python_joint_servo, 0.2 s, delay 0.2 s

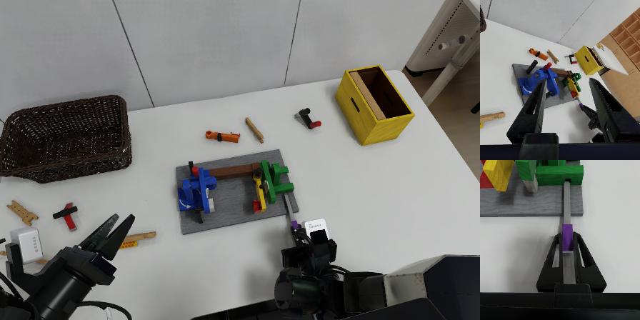R joints 73 106 -25 -15 -53 62, 208 -124 26, 87 -1 -49, -2 -100 -1, 12. L joints -17 60 -24 -24 -21 -37, 231 195 226, 78 -61 -15, -40 -66 63, 50. Camera 43 44 671, 49 -11 -86, -22 -98 0
right.servo_j([1.282, 1.843, -0.444, -0.256, -0.932, 1.087])
right.gripper.move(0.012)
left.servo_j([-0.290, 1.053, -0.411, -0.426, -0.366, -0.644])
left.gripper.move(0.050)

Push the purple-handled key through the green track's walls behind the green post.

right.servo_j([1.266, 1.835, -0.438, -0.268, -0.912, 1.075])
right.gripper.move(0.000)
